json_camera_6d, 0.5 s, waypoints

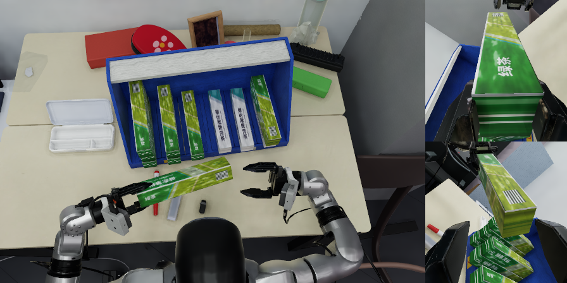R 81 93 824, -99 -2 -11, 7 -90 -43, 60. L -144 117 794, 90 -32 29, 17 88 45, 34. Camera 1035, 1 -40 -91
{"right": {"position": [0.081, 0.093, 0.824], "rotation": [0.089, 0.433, -0.897, 0.066, -0.901, -0.428], "gripper": 0.060}, "left": {"position": [-0.144, 0.117, 0.794], "rotation": [0.400, 0.355, -0.845, 0.170, 0.877, 0.449], "gripper": 0.034}}

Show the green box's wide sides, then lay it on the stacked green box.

{"right": {"position": [0.072, 0.096, 0.822], "rotation": [0.136, 0.468, -0.873, -0.021, -0.880, -0.475], "gripper": 0.060}, "left": {"position": [-0.136, 0.121, 0.782], "rotation": [0.326, 0.448, -0.832, 0.009, 0.879, 0.477], "gripper": 0.024}}
